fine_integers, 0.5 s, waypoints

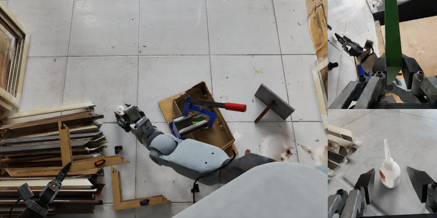R 582 -59 29, 85 15 -50, 18 -98 0, 50. L 414 173 237, 50 -87 -1, -27 -16 95, 20. Camera 105 27 1190, 32 -18 -93, -50 -87 0
58229,-5910,2897,-26370,-2331,-15203,4979,41439,17255,23697,16074,1682,6551,2000

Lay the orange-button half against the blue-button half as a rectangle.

51250,-6797,11965,-27179,-3927,-10517,5448,41441,17248,23697,16075,1679,6555,0
